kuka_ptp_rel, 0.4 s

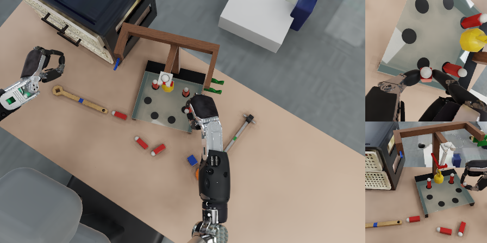R joints -58 -36 23 -71 35 -9 39, 491 -153 72, 22 41 -89, 76 50 41, 15, tips 23 30 158, 9 54 148, -2 34 79, -16 33 80, -26 24 71. L joints -37 48 -29 -88 8 33 27, 494 285 95, 80 -16 -58, 56 54 63, 0, tips -24 40 155, -10 48 144, 2 34 81, 17 32 80, 27 23 72. Camera 226 -231 1097, 21 8 -97, 39 -92 1

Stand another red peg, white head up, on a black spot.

R: PTP_REL {A1 -1.22, A2 0.83, A3 -0.44, A4 2.47, A5 -12.00, A6 18.44, A7 3.00}
R: GRIP(0.0)
L: GRIP(0.0)
